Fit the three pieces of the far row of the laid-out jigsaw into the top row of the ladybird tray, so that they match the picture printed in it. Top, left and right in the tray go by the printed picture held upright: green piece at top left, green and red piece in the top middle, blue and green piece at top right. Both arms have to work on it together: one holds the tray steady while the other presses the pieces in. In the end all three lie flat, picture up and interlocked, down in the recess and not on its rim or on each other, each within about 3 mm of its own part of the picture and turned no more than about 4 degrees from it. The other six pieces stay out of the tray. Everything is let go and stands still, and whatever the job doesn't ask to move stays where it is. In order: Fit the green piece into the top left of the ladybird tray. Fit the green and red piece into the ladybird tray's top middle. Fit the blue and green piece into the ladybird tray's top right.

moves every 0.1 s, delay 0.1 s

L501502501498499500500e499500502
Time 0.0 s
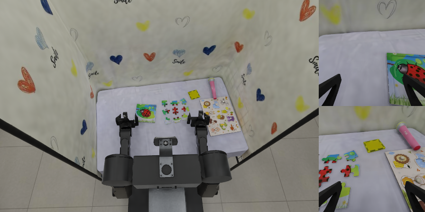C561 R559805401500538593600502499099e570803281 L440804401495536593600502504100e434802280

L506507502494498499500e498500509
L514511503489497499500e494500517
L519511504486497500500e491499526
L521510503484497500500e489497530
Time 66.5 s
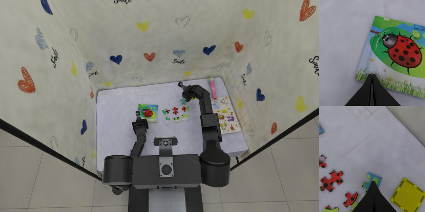C561 R538804436460585535558493581000e580777349 L460821396488570571598498519003e434802294

R511528486491505500500e488514490 L488503498
R502522488494503499500e490510492 L489503498
R494517490496500500500e492507495 L489503498
R491515491496499500500 L489503498
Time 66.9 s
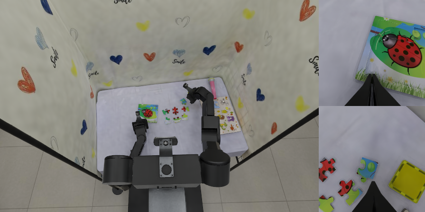C561 R545809434463587532563498578000e579780346 L460821396488570571598498519003e434802294

R491513493497499500500 L489503498
R489513493497499500500 L489503498
R490513493497499500500 L489503498
R489513493497499500500 L489503498
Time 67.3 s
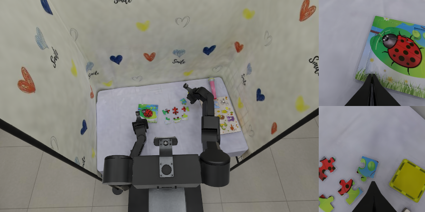C561 R545809434463587532563498577000e578781345 L460821396488570571598498519003e434802294

R493512493 L489503498
R497508496 L489503498
R499503498 L489503498
L489503498
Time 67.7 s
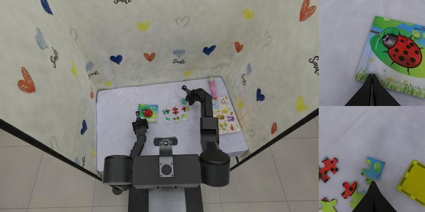C561 R543812432463588529563500578000e577782345 L460821396488570571598498519003e434802294

L489503498
R497506502500499500540 L489503498
R495510504500499500540 L489503498
R494512503499499500540 L489503498
R493508504500499499527 L489503498
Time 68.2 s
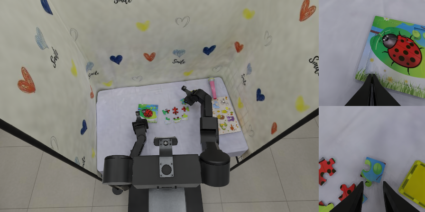C561 R543815432463588529563501578037e577782345 L460821396488570571598498519003e434802294

R494505504500499499514 L489503498
R494502505500499500506 L488503498
R495502506 L489503498
R495500507 L489503498
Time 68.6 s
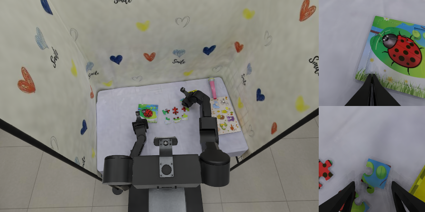C561 R541820432463589528563502578057e576782345 L460821396488570571598498519003e434802294

R495497507 L489503498
R496494507 L489503497
R497493507 L489503498
R497493506 L489503498
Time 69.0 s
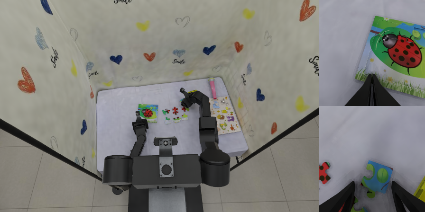C561 R540822433463589528563502578057e576781346 L460821396488570571598498519003e434802294

R498493506 L489503498
R498493506 L489503498
R498493505 L488503498
R498494504 L489503498
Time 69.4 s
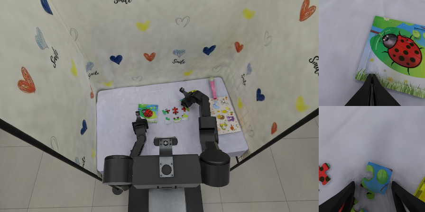C561 R540821433463589528563502578057e576781346 L460821396488570571598498519003e434802294

R499496503 L489503498
R499498502 L489503498
R500498501 L489503498
L489503498
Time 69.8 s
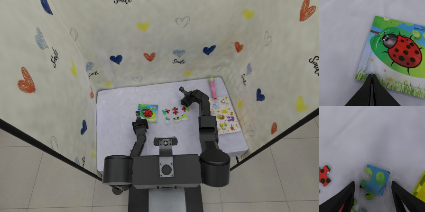C561 R540820434463588528562501578057e576780347 L460821396488570571598498519003e434802294

L489503498
L489503498
R500502500 L489503498
R499504501500499500500 L489503498
R500507501 L489503498
R501508500 L489503498
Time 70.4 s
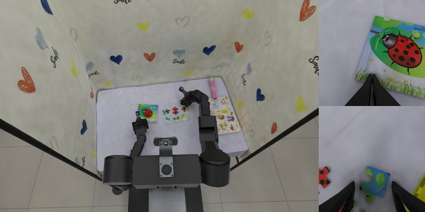C561 R539821435462588529562501579057e576780347 L460821396488570571598498519003e434802294

R502505500 L489503498
R503503500 L489503498
R503502500 L489503498
R503502500 L489503498
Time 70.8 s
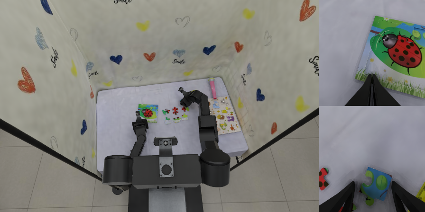C561 R539822435462588529561501579057e576780348 L460821396488570571598498519003e434802294

R503502500 L489503498
R503502500 L489503498
R503502499 L488503498
R503502499 L488503498
R503502499 L489503498
R503502499 L489503498
R502502499 L489503498
R501502499 L489503498
R501502499500500500482 L489503498
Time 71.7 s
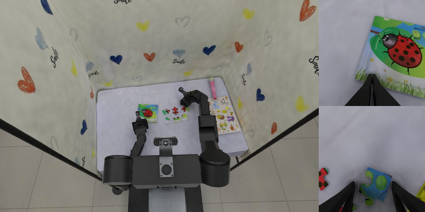C561 R539822435462588528561501579057e576779348 L460821396488570571598498519003e434802294

R501502499500500499482 L488503498
R500502498500500500491 L489503498
L489503498
L489503498
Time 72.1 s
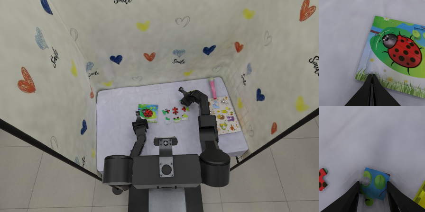C561 R539822435462588529562501579042e576779348 L460821396488570571598498519003e434802294

L489503498
L489503498
L489503498
L489503498
L489503498
R500497499 L489503498
R500493499 L489503498
R499482500 L489503498
R498472502 L489503498
R499477505502501502500 L488503498
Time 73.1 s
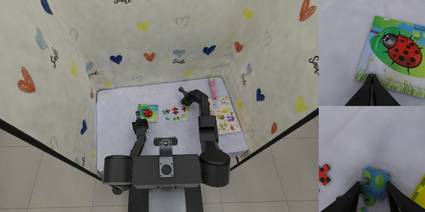C561 R540819434465590527561500579042e576780347 L460821396488570571598498519003e434802294

R496486505502501503500 L489503498
R495492504501500503500 L489503498
R495491504501500503500 L489503498
R495492504501500503500 L489503498
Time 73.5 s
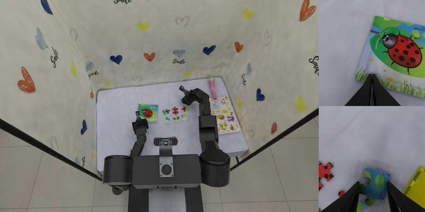C561 R541817434465590528561500579042e576780347 L460821396488570571598498519003e434802294

R495492504501500503500 L489503498
R495494503 L489503498
R496494503 L489503498
R498495503 L489503498
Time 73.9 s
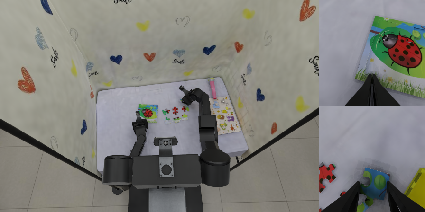C561 R540816434463589528561501579042e575780347 L460821396488570571598498519003e434802294

R500496503 L489503498
R500497502 L489503498
L489503498
L489503498
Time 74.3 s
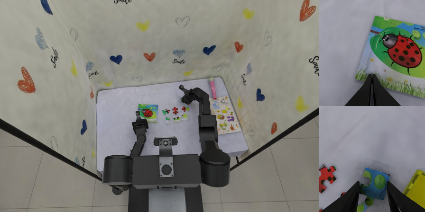C561 R539815435463589528561500579042e575780348 L460821396488570571598498519003e434802294

L489503498
R499500500e500501499 L489503498
R496499502500502500500e499500500 L489503498
R491497504501503501500e498499501 L489503498
R484496505501502500500e497498503 L489503498
R478494506501503500500e495497505 L489503498
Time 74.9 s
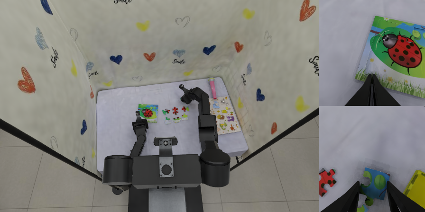C561 R538814436463588529565502576042e575779348 L460821396488570571598498519003e434802294

R473492508502504500500e494496506 L489503498
R470491508503504500500e494496507 L489503498
R468490507502505500500e493495508 L489503498
R465490506502505500500e491494509 L489503498
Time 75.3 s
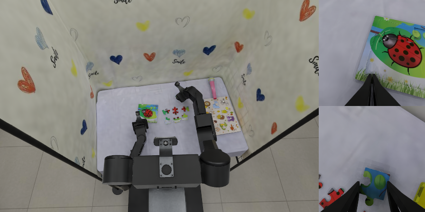C561 R529812439465587534572503569042e573778350 L460821396488570571598498519003e434802294

R462490504502505500500e491494509 L489503498
R460492501502506500500e490493509 L489503498
R459493499502506499500e490493509 L489503498
R459495495502505500500e489493509 L489503498
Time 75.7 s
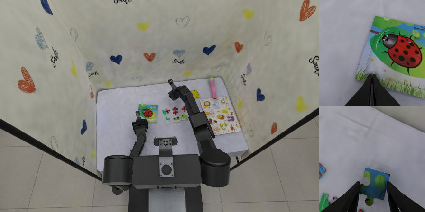C561 R517809441467586538580504560042e570776353 L460821396488570571598498519003e434802294

R459495493502506500500e488493509 L489503498
R462498490501506499500e488493509 L489503498
R462499487501505499500e487493509 L489503498
R465500485501506499500e487493508 L489503498
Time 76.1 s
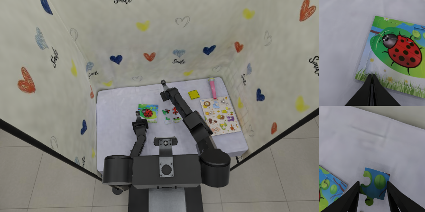C561 R502808439472586542588505547042e564773357 L460821396488570571598498519003e434802294

R467503482500506499500e487494507 L489503498
R471505480500505498500e487494507 L489503497
R474505479500505498500e488494506 L489503498
R478506479500505497500e488494506 L489503498
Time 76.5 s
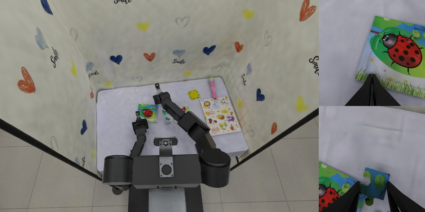C561 R491810432479587544594506534042e559771360 L460821396488570571598498519003e434802294

R481506480500504497500e489494505 L489503498
R483506480501503497500e490495504 L489503498
R487506482501503497500e491496503 L489503498
R489505483500502497500e492496503 L489503498
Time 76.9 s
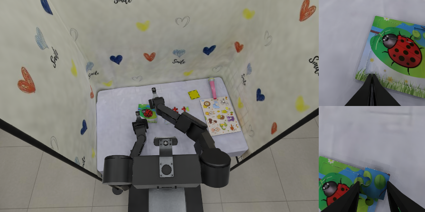C561 R486813426485588545597503525042e555769362 L460821396488570571598498519003e434802294

R492504487500501498500e494497503 L489503498
R494502490501500498500e496498502 L489503498
R497502494e497499501 L489503498
R496501496e498499501 L489503498
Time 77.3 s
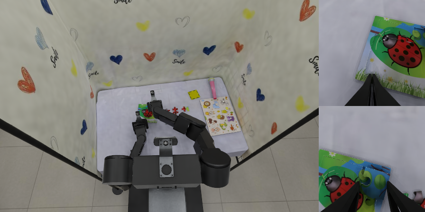C561 R484815420490589544598501521042e553768362 L460821396488570571598498519003e434802294

R497499498 L489503498
R497499498 L489503498
R497499498 L489503498
R497500498 L489503498
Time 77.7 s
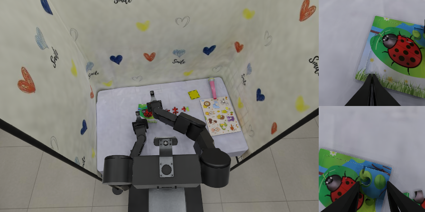C561 R484815420490589545598500521042e553767363 L460821396488570571598498519003e434802294

R498500499 L489503498
L489503498
L489503498
L489503498
R499504500 L489503498
R499508500 L489503498
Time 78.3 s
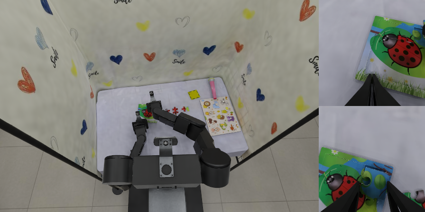C561 R483815420490589545598500522042e552767363 L460821396488570571598498519003e434802294

R500512499 L489503498
R502515498 L489503498
R504516498498502499500 L489503498
R504518496497502500500 L489503498
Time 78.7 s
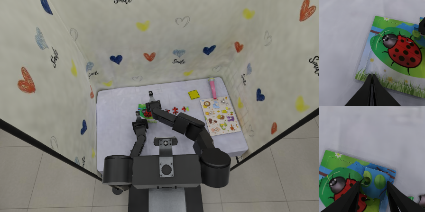C561 R482815421489587547597500523042e551768363 L460821396488570571598498519003e434802294

R503519495497501500500 L489503498
R504517495497502499500 L489503498
R505514495497502499500 L489503498
R504511496497501500500 L489503498
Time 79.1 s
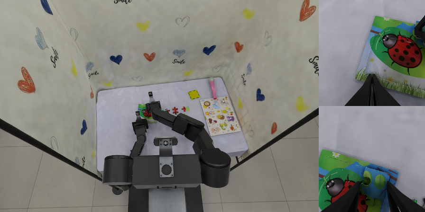C561 R481817421489587547597500523042e551768362 L460821396488570571598498519003e434802294

R505511496497501500500 L489503498
R505511496497502500500 L489503498
R506511496497502500500 L489503498
R505509497 L489503498
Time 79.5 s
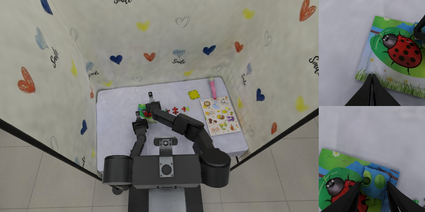C561 R481818420489588546597500523042e551768362 L460821396488570571598498519003e434802294

R503505499 L489503498
R503502500 L489503498
R502501500 L489503498
L489503498
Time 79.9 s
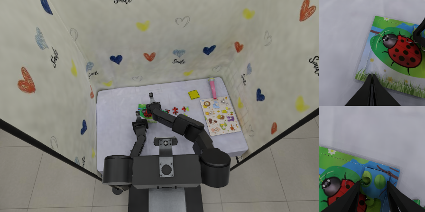C561 R482820420489589545597500523042e551769361 L460821396488570571598498519003e434802294

L489503498
L489503498
R502501499 L489503498
R502501498 L489503498
L489503498
L489503498
L489503498
L489503498
L489503498
L489503498
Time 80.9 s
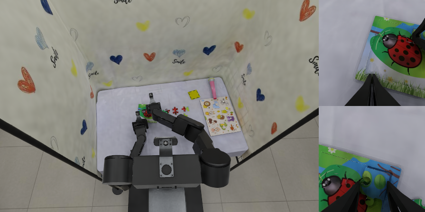C561 R482820419489589545597501523042e551770361 L460821396488570571598498519003e434802294

R502500501 L489503498
R502501501 L489503498
L489503498
L489503498
